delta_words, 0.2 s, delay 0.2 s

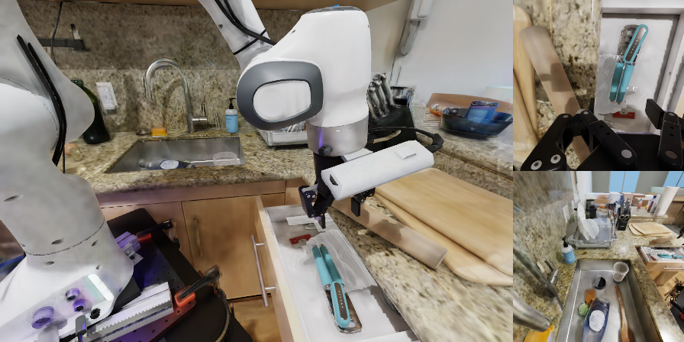R 168 279 334, 23 97 8, -95 24 -21, 71. Camera 508, 0 46 89, 100 0 0

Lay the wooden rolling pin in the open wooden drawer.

R right 99 up 49 away 35 tipnear 7 ccw 20 tipleft 12 open 8
